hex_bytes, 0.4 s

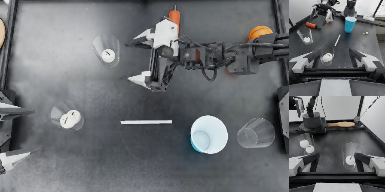R -50 668 287, -92 38 11, 12 0 99, 81. L -251 631 107, 90 33 28, 32 -7 -94, 80. Camera 809, -1 96 28, 100 1 0

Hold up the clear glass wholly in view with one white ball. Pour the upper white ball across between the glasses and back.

7CA82F8377F37EE81B0007D47CB7EC8307CF858026
